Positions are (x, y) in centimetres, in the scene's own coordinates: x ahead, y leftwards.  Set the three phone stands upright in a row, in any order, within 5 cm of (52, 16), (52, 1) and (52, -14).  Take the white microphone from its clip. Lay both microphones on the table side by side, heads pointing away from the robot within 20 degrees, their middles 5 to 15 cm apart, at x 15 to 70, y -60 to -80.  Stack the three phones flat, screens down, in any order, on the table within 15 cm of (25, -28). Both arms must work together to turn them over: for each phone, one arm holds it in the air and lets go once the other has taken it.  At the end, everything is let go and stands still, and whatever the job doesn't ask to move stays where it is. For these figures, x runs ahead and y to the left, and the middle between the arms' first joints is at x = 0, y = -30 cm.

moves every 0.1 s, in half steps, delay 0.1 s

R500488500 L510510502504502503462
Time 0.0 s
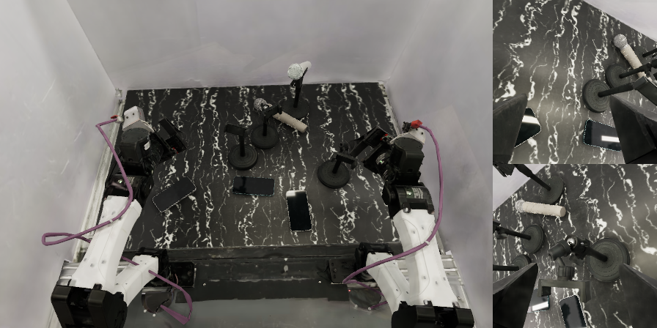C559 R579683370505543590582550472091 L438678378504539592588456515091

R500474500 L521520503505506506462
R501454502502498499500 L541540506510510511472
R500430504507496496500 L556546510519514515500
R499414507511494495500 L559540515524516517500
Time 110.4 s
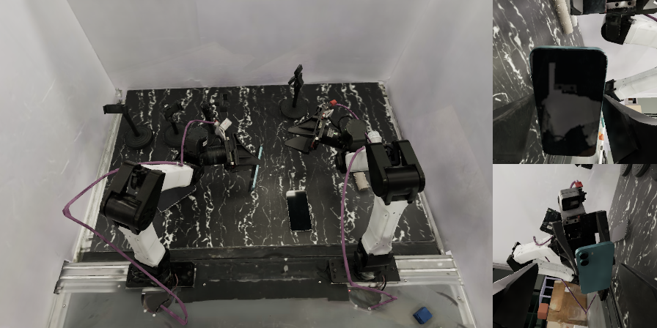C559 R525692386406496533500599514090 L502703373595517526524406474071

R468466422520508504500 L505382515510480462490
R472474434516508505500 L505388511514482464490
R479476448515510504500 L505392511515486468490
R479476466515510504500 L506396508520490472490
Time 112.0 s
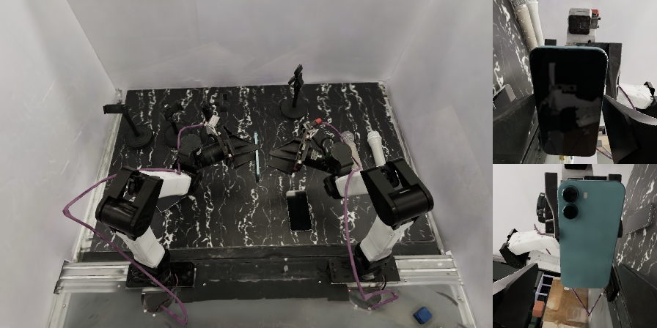C559 R511690369406492533498598519090 L502688375591499541508402480071

R504486503507506501500 L503480505507500496490
R503486501507506501500 L503492505
R503488501507504501500
R502490499504504500500 L501504502
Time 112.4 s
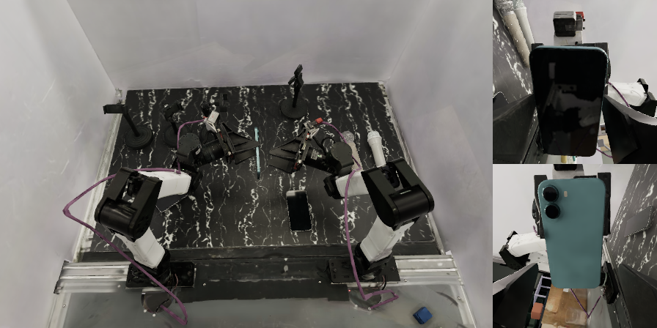C559 R511688369407491535498598522090 L502685376591495541506403476071

L501506502
L500506500
R499504498 L500506500
R499506498 L501506502
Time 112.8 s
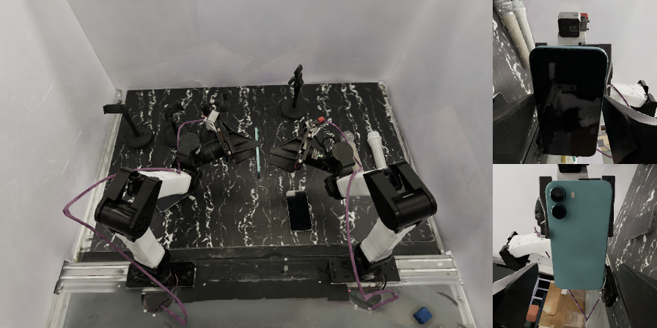C559 R511687369407490536499597523090 L502685376591495541506403476071

R499504498 L500506500
L500506500
L500506500
L500506500
L500506500
R497500499 L500506500
R493500499 L500506500
R485500496 L500504500
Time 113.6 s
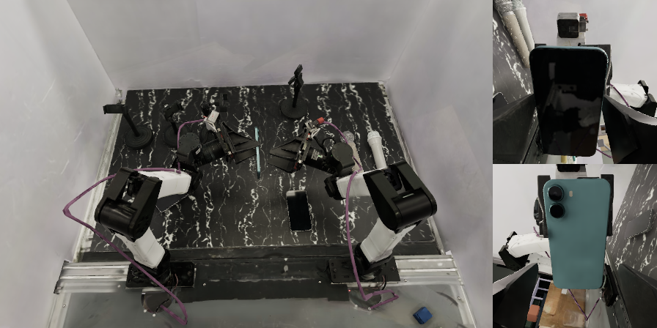C559 R511688369407491536499597522090 L502685376591495541506403476071

R478500495 L498504501
R472500498
R474498502
R479498506
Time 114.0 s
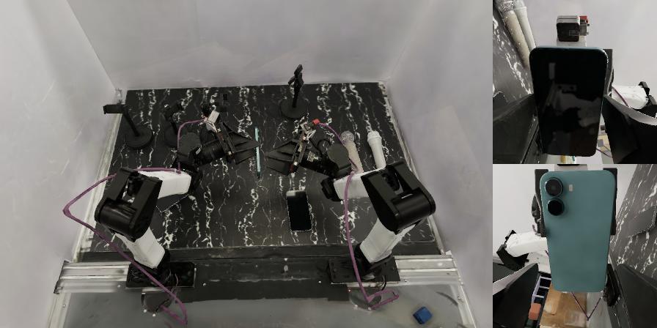C559 R507688367406491534499598522090 L502685376591496541506403477071

R480496510
R481496512
R479494512
R482494513
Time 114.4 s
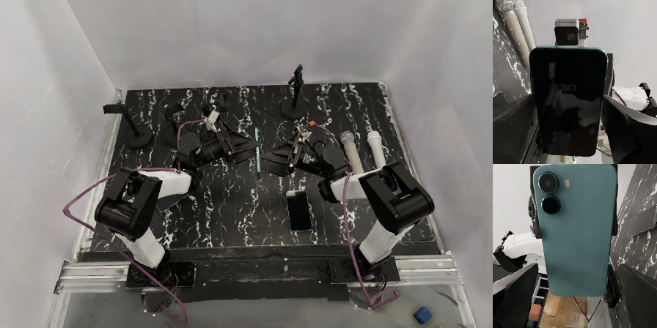C559 R504689366407492535499598521090 L502685376591496541506403477071

R485492514
R486492516
R488492517
R490490516
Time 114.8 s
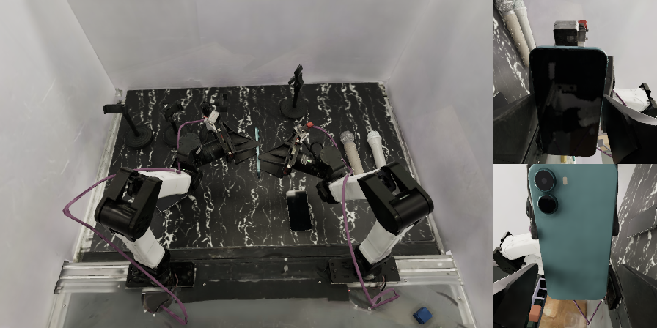C559 R503689366407492535500598521090 L502685376591496541506403477071

R493492517
R493492517
R493490517
R493490517
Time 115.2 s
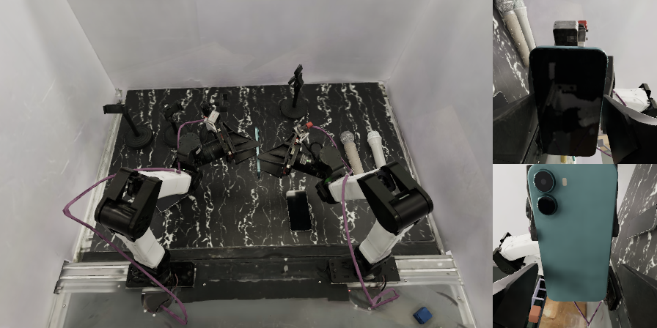C559 R502689366407492536500598521090 L502685376591496541506403477071

R495492512
R496496506
hold
hold
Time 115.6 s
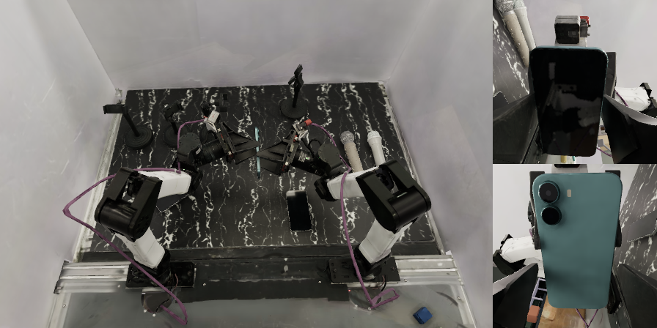C559 R502688368407491536499598522090 L502685376591496541506403477071

hold
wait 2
R500500500502500499460
R500500500500498500460
R500500500500498500460
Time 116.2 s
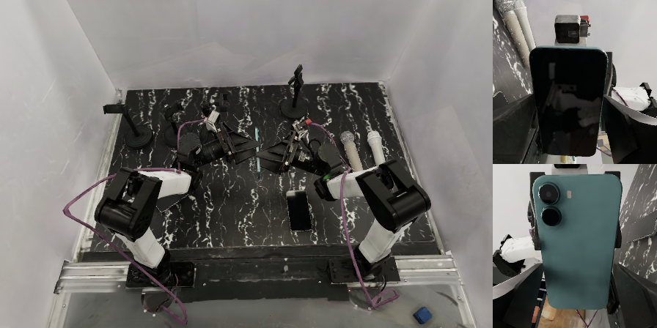C559 R502688368407491536500597522071 L502685376591496541506403477071

R502498499501498502460
R502498499501500502460
R502498499501500502460
hold
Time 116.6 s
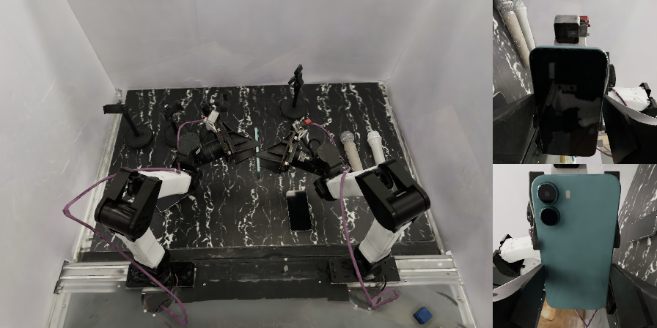C559 R502688368407491536500597523071 L502685376591496541506403477071

hold
L502502499500502500521
L502502499500502500521
L502502499500502500520
R501496497
